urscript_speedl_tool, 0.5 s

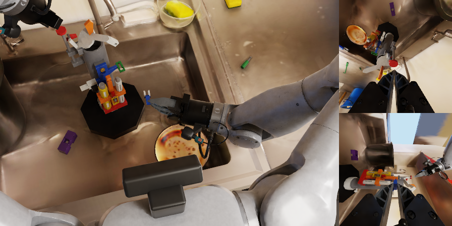R -44 801 420, -97 -3 26, 2 -100 -2, 7. L -265 646 557, 23 90 36, -84 -1 55, 0. Camera 1115, 0 90 44, 100 0 0

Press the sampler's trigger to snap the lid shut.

speedl(in_tool([0.000, 0.000, 0.000, 0.00, 0.00, 0.00]), a=5) # right
rq_move(255) # right
speedl(in_tool([0.014, 0.000, 0.031, 0.00, 0.00, 0.00]), a=5) # left
rq_move(255) # left
